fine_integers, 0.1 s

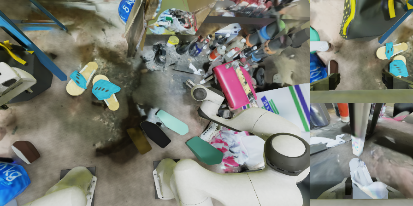R 524 -510 19, 37 -46 -81, -71 -70 7, 31. L 380 400 282, -1 0 -100, 69 -73 -1, 78. Camera 235 -3 851, 22 -21 -95, -4 -98 21
52416,-50985,1904,25333,-10311,7709,3113,37954,39956,28218,-29153,-11557,61,7800

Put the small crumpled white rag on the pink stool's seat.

52084,-50718,2407,25338,-10301,7705,2757,37953,39955,28222,-29150,-11557,77,7800
